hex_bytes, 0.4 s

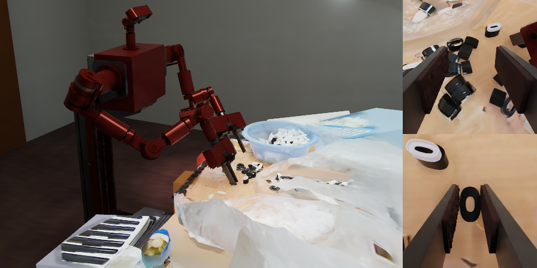R 130 830 1719, 44 87 -23, -46 0 -89, 18. L 159 748 1844, 39 69 -61, -84 0 -54, 40. Camera 846, 0 34 94, 100 0 0

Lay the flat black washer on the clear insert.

8DF7CA6E99EF7E7484DAE800800800800800800923
